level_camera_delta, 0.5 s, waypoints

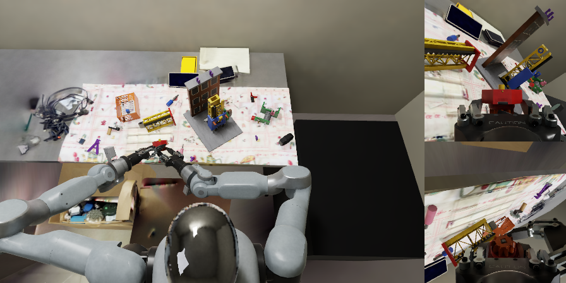R -234 1106 482, -67 32 67, -71 -55 -44, 51. L -238 1099 498, 67 40 63, 68 -67 -30, 65. Camera 1221, 0 90 43, 100 0 0

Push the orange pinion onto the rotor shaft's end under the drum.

R525490475500499501501 L499500499500500500458
